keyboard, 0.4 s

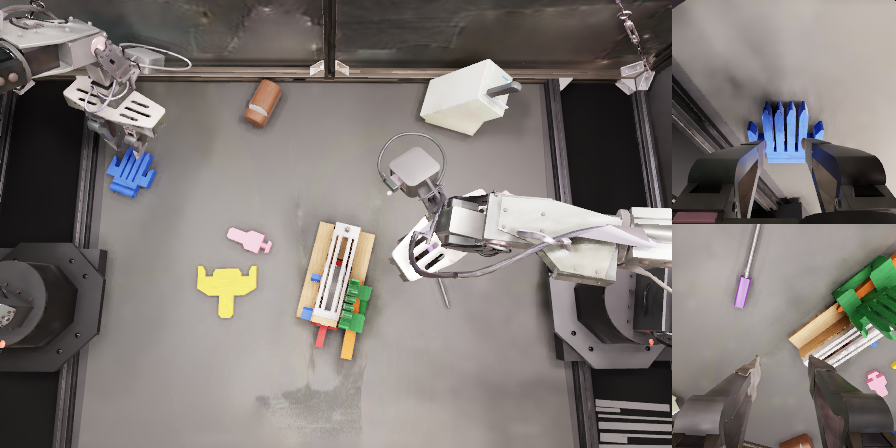R 133 629 86, -18 98 8, -81 -10 -58, 38. L -344 719 265, -13 94 -31, 93 1 -36, 29. Camera 769, 2 98 18, 100 -2 0

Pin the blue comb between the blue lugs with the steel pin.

R> d11 f43 w20 k3 e15 l6 L> s1
